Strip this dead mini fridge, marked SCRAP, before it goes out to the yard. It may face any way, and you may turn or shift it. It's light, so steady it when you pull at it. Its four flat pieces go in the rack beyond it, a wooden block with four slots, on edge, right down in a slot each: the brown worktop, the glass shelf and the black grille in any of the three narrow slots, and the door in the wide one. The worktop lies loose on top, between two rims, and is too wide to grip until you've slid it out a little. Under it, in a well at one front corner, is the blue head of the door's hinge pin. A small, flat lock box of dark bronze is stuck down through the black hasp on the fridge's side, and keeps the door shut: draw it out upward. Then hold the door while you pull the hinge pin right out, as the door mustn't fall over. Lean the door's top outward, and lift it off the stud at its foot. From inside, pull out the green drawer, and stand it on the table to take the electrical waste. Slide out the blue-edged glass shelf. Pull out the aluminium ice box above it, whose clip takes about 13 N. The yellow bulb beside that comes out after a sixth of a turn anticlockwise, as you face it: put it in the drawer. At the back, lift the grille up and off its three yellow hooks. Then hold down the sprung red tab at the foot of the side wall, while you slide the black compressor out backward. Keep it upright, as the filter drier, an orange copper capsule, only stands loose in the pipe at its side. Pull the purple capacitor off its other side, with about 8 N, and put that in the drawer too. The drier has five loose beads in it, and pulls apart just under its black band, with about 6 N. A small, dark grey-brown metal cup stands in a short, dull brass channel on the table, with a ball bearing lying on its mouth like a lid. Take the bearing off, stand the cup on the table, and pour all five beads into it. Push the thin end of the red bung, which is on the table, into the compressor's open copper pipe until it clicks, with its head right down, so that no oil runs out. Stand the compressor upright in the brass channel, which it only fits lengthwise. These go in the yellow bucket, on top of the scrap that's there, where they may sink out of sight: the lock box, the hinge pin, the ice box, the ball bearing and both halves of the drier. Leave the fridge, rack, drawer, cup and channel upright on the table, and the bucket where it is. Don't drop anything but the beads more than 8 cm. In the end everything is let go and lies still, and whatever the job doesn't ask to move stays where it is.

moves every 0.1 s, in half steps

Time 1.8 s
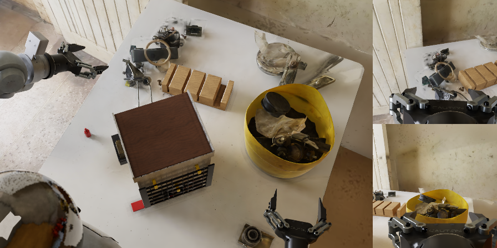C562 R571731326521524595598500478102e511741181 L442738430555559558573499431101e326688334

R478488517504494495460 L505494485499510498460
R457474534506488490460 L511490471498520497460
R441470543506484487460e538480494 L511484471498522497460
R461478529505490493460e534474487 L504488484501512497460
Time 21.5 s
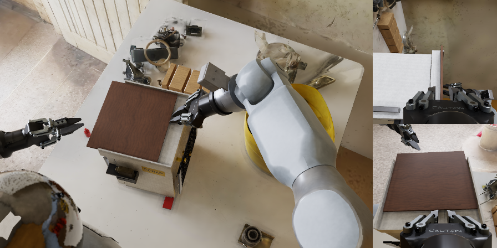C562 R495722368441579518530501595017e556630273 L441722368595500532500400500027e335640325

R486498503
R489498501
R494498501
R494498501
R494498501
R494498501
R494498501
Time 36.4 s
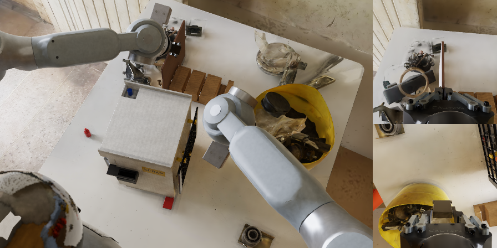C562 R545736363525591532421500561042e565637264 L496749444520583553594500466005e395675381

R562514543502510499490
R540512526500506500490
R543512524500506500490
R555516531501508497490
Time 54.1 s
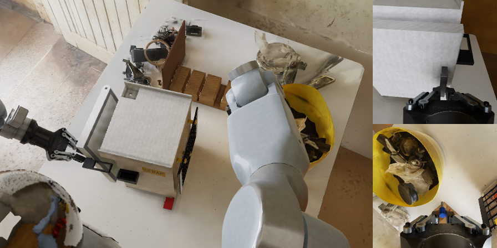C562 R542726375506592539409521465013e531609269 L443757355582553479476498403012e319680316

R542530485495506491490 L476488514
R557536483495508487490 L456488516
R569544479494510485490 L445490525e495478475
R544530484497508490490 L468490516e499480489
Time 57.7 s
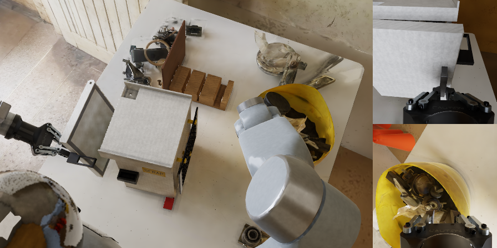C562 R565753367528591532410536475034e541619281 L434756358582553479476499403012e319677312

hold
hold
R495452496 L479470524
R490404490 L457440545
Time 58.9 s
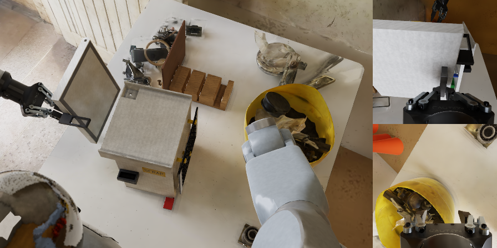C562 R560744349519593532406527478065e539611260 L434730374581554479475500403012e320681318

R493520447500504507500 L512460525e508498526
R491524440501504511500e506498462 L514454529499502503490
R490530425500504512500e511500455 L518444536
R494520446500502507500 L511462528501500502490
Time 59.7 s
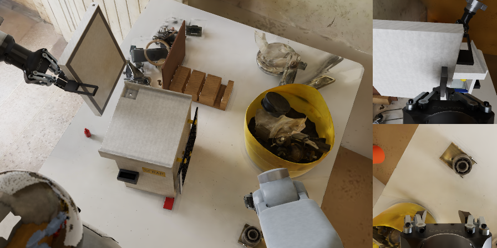C562 R555753327507594533403514481065e545613244 L440711385580557478474500403012e325684332

R491520448500504509500 L518464527501500502490
R489524440501504511500 L522456531
R484530428500506512500 L528444537502500503490
R489520449500504509500 L516464528
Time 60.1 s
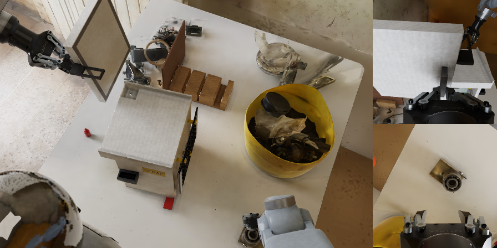C562 R553758316502594533402508483065e546615236 L445702391578559479474500404012e331685342

R489518449500504509500e506512458 L524464526501502502490
R490522439501504511500 L532462532
R483528429501506513500 L543452535502500503490
R489520449499504510500 L528470528
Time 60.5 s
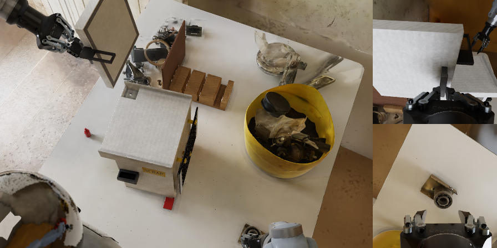C562 R550762304496594534401501485065e547617228 L451694397576561479473501404012e338685352

R494508478 L537480525499502503490
R501500495 L552488530499500505490
L565486530500502507490
L537492520
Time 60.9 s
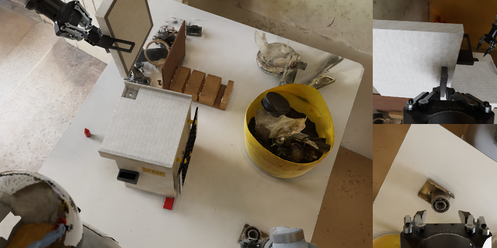C562 R550763303495594534401500485065e547617227 L461691402574564478471500404012e348683361

L538508515e521472516
L552522519500498504490e527468519
L564532516500502509490
L540520509
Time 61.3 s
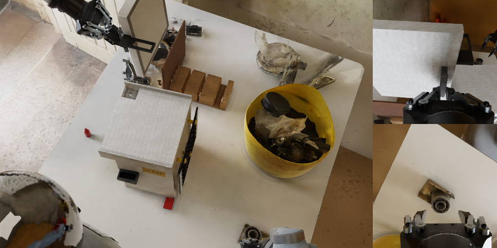C562 R550763303495594534401499485065e547617227 L472695404572566477470500405012e354678366

L536524511
L547536514500498504490e525482516
L561546506e536476519
L535528505
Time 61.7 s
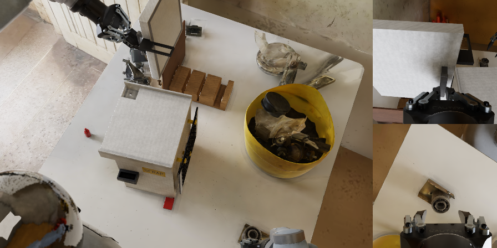C562 R550763303495594534401499486065e547617227 L481701406571567478470500405012e360676369

L532532507500500504490
L546538508
L558552504500502504490e540488518
L532534504e524478509
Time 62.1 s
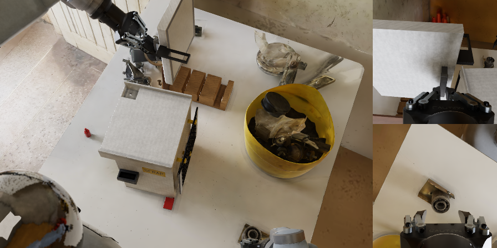C562 R550763303495594534401499486065e547617227 L490708407569569478470500405012e366675372

L529532506
L543542510499498503490
L554556502499502505490
L533536502
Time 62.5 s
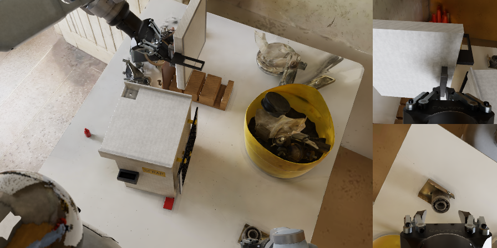C562 R550763303495594534401499486065e547617227 L499716407568570477469499405012e373675375

L532534507e528488509
L543544510502498503490e536488511
L550556503501500506490
L532534503
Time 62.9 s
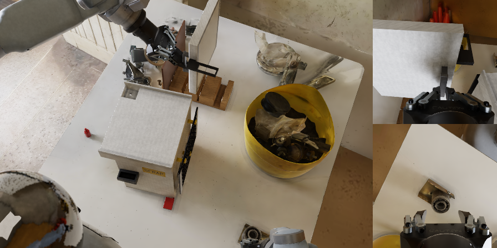C562 R550763303495594534401499486065e547617227 L507724408567571478469500405012e380674378

L528538505
L542544508499500503490
L553556500e558502513
L532536504e536492507
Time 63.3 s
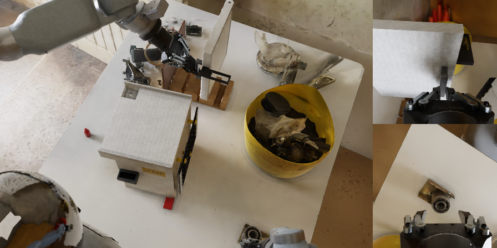C562 R550763303495594534401499486065e547617227 L515732408566571477468499405012e388676380

L526536508
L536538511502498503490
L538548502
L527540503
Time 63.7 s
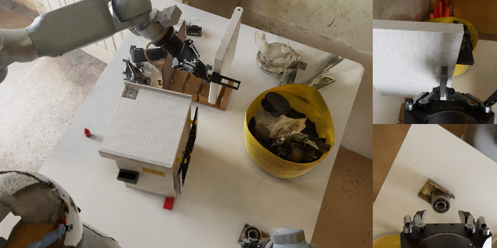C562 R550763303495594534401499486065e547617227 L522739409565573478469499405012e395677381

L511534507
L502532503
L499530503
L498526501e507496500
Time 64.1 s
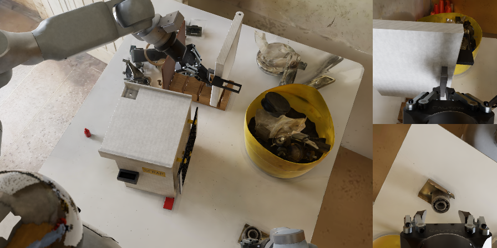C562 R550763303495594534401499486065e547617227 L523745410565572478469499405012e396679381

L498522501e507492500
L499516503
L503514501
L502518499
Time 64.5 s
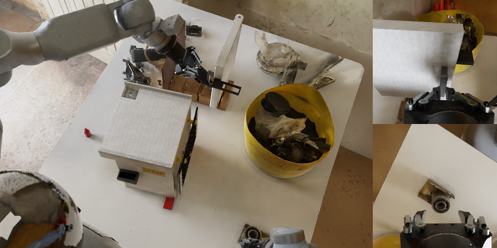C562 R550763303495594534401499486065e547617227 L523748410565573478469499405012e397679381

L499518498
L498510501
L500504500
L500504500
L500506500
L500506500
L499504498
L499504498
L500504500
L498504501
L498504501
L498504501
L498504501
L498504501
R500530512 L500514500
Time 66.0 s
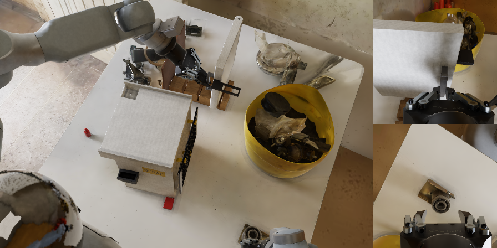C562 R551764303495594534401500486065e548618228 L523749410565573478469499405012e397680381

R499558522 L499522498500502500490
R492562523 L499524498
R493552520 L500524500
R494548522 L503526501
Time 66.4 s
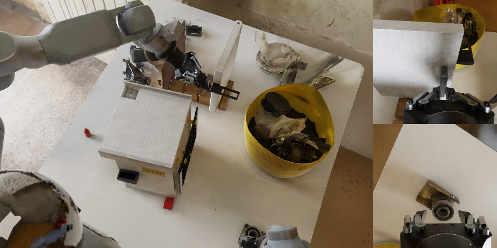C562 R551775307495594534401500486065e558626234 L523754410565573477468499405012e398682381

R495528515500500500460 L500536500
R495510507500500500460 L498542501
R496500505501500502460 L500542500
R497500502501500502460 L501540502
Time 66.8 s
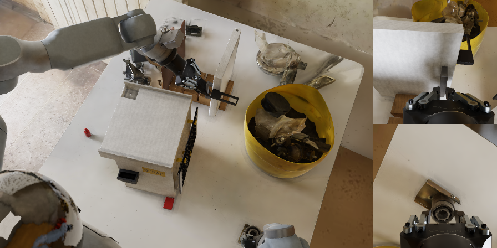C562 R550778308495594534401500486047e561629236 L523761410565573477468499405012e399685382

R497488502500500500460 L501524502
R498478501500500500460 L500508500
R497478499 L498506501
R499482498 L498506501
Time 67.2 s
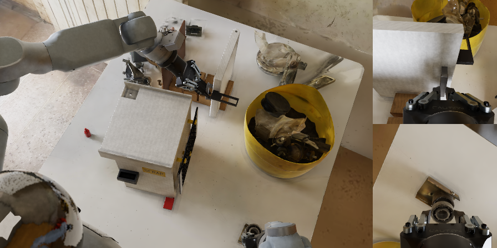C562 R550774308495594534401500486047e559626235 L524763410565572477468499405012e399686382

R496484498 L497506499
R497486499 L497506499
R497486499 L497506499
R497486499 L497506499
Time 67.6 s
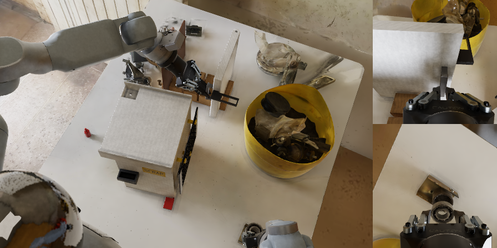C562 R550771308495594534401500486047e557624233 L524763410565572478468499405012e399686382

R497492499 L497506499
R496498498 L497504499
R496500498 L498504501
L498504501
L497504499
L497504499
L498504501
L498504501
L498504501
L498504501
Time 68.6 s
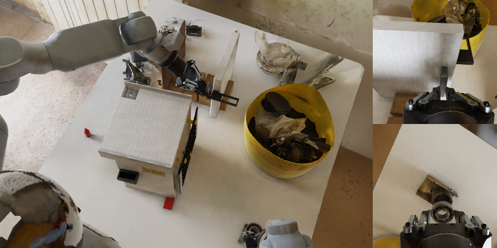C562 R550770308495594534401500486047e556623233 L524763410565572478468499405012e399686382

L498504501
L497504499
L497504499
L497504499
R515484522500498496490 L498504501500500500519
R529468543500498491490 L498504501500500500519
R540460558503496489490 L500502500500500500516
R538462554501496490490 L503494501502500499505
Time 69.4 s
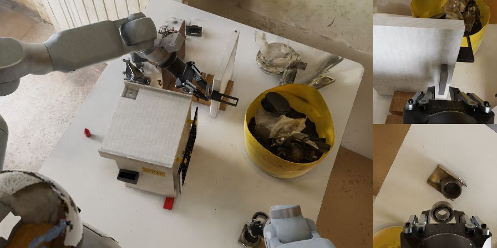C562 R555764315499594533401505485047e554621236 L523764410565573478468499405030e399686382

R538462554500498488490 L503494501
R536462555500496488490 L502494499
R538462554500496488490 L482470508
R538462554500496488490 L462448515
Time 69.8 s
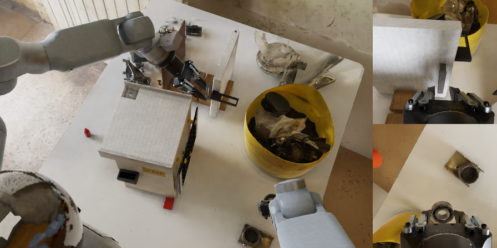C562 R562757325506594532402512482047e551618241 L520761411565573478468499405030e397685381

R538462554500496488490 L456438520
R524478534501498495490 L476464507
R525478536501498495490 L478460501
R531474547500498491490 L469446499
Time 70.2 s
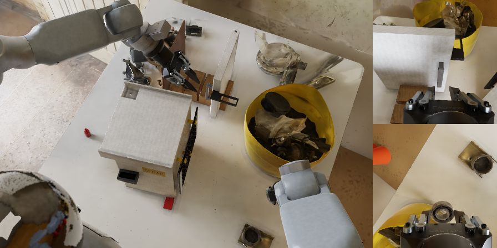C562 R568752333511594532403517481047e549616246 L513753413565573478468499405030e391681381

R539466561499496487490 L463430507
R524480537500498493490 L480458502
R526484538500498493490 L472468500500502496500
R535482549500498491490e486494547 L453464495
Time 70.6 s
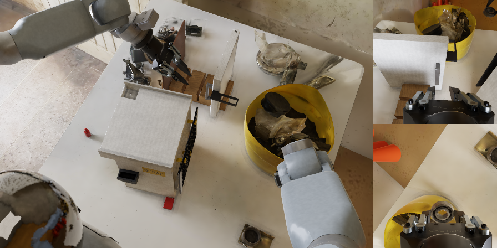C562 R574747341516594531405523479047e547615252 L506744413565572477468499405030e384677379

R541476564500496488490e480494558 L440452504500498496500
R525486539502496492490 L468468497
R525492539500498493490 L464484493498500497500
R532494553500498491490 L446484487499502494500
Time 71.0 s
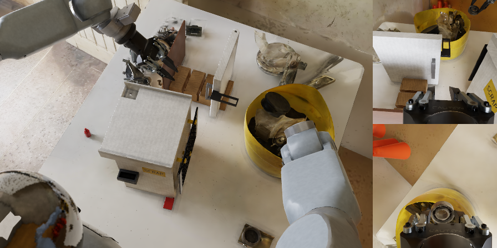C562 R580745349521593531407529478047e544614261 L496740413567570477469499405030e374676376

R540492567500496488490 L432480493500500491500
R526496541500498493490e487504542 L463488491e461514483
R521504536501498495490e490506543 L464498486499500494500e460520482
R530514540499498494490 L449504476497500490500
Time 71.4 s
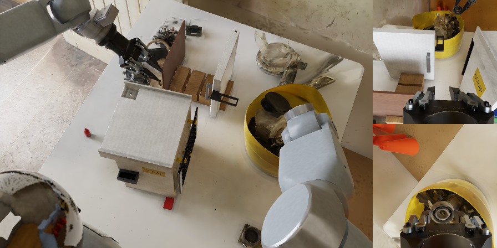C562 R586744359525591532409534476047e543616270 L485739411571567477470500405030e363679371

R537520545498498492490 L431510480497498490500
R522510534499498494490 L465504483
R504520516 L469512478497502495500
R501534506 L457518469498502492500
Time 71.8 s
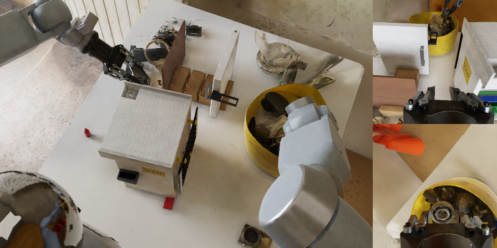C562 R590748363529591531411537475047e544619277 L476741408574563477470500405030e354681366

R497546502 L440528467497498490500
R497528502 L468514477499500494500
R497528502 L475518473499500494500
R499536505 L468524463499500489500
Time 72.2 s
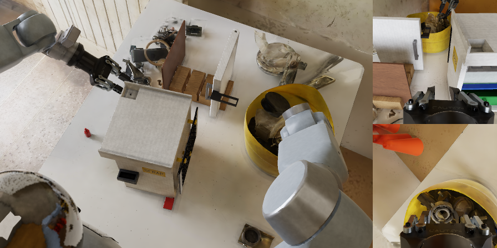C562 R590755363528591531411537475047e546623279 L467746402578559477471501404030e345683359

R498546504e525528511 L451538459494498490500
R498528504e520520502 L473520474497500495500
R499508503503500501516 L480520472499500494500
R500498504503500501516 L474526459499500489500
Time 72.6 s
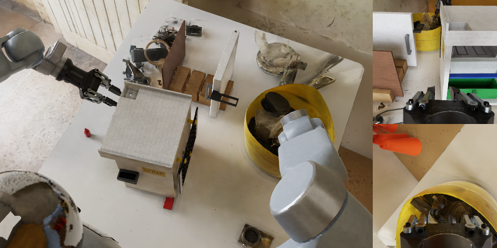C562 R590760363528591531410536475052e548626281 L460752396581554477472501404030e339685353

R499500505501500502513 L462542450497498490500
R499500505 L482522469499500494500
R500500504 L486520467497500495500
L482528457499500489500
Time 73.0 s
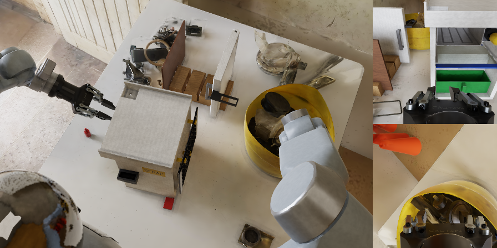C562 R590760364528591531410536475061e549626280 L455759389584549477473501404030e334686347

L474540450497498490500
L484524468497500495500
L491516473497500495500
L493516472499500494500
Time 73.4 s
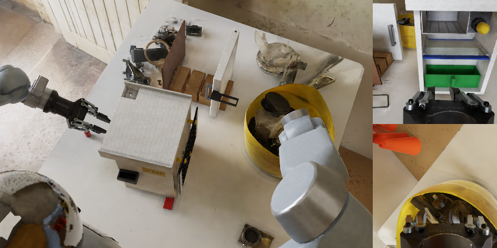C562 R589760364528591532410536475061e549626280 L452765382586545476473500404030e332686343

L490520471
L495512480500500496500
L497508483
L497508486498500497500
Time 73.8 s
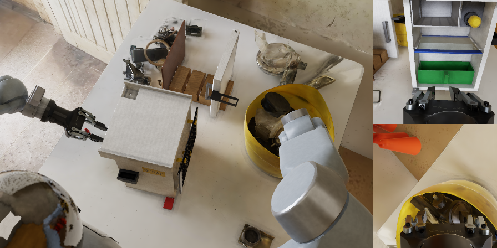C562 R589760364528591532410536475061e549626280 L450768377587543476474500404030e330686342

L498504488
L498506488
L499506489501500497500
L498506488
